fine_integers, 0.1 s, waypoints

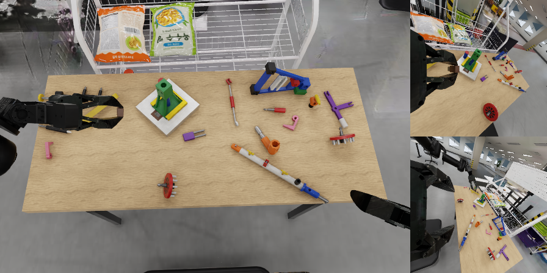R 264 -261 304, 55 57 -61, 0 -73 -68, 94. L 537 226 118, 32 -67 -67, -86 9 -50, 21. Camera 157 10 846, 38 -2 -92, -3 -100 0
26354,-26136,30365,-23092,2782,-6949,9417,53690,22599,11824,16297,-22095,11919,2131

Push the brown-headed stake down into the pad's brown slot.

26352,-26126,30256,-23099,2773,-6948,9418,55068,19215,12141,18651,-18472,12603,0
